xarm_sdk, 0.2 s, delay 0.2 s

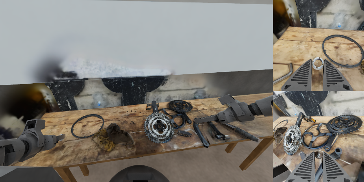R 253 -351 79, 39 62 -68, 59 -74 -33, 24. L 161 447 52, 71 13 -69, 20 -98 2, 38. Base. Camera -233 22 571, 86 0 -50, 0 -100 0
right.set_servo_cartesian([253.0, -351.2, 79.2, -154.1, -41.0, 21.0])
right.set_gripper_position(167)
left.set_servo_cartesian([161.2, 447.0, 51.7, 178.2, -46.1, 12.7])
left.set_gripper_position(268)
base.move(0.0, 0.0, 0.0)

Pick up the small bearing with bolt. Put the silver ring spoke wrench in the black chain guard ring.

right.set_servo_cartesian([248.8, -310.7, 92.1, -142.8, -39.0, 13.4])
right.set_gripper_position(124)
left.set_servo_cartesian([196.1, 410.8, 49.5, 178.1, -46.2, 3.9])
left.set_gripper_position(224)
